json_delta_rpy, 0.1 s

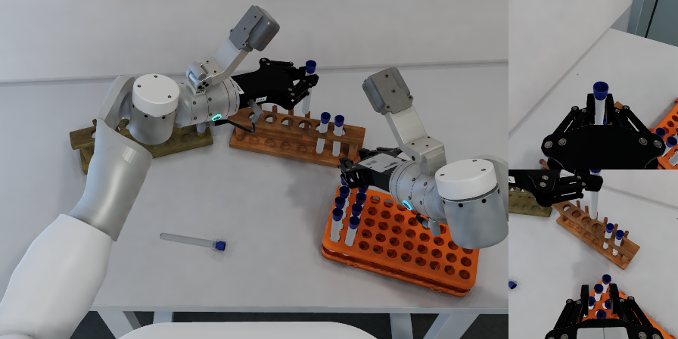R 510 -115 181, 68 33 -66, 45 -90 1, 25. L 637 -51 220, 49 -82 -29, -86 -51 -1, 12. Camera 24 7 878, 56 3 -83, 1 -100 -3

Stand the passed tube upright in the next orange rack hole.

{"right": {"position": {"x": 0.4, "y": 3.9, "z": 5.4}, "rotation": {"roll": 0.1, "pitch": -0.3, "yaw": 0.1}}, "left": {"position": {"x": -2.6, "y": 0.5, "z": 0.9}, "rotation": {"roll": 0.0, "pitch": -0.1, "yaw": -0.1}, "grip": 0.00}}
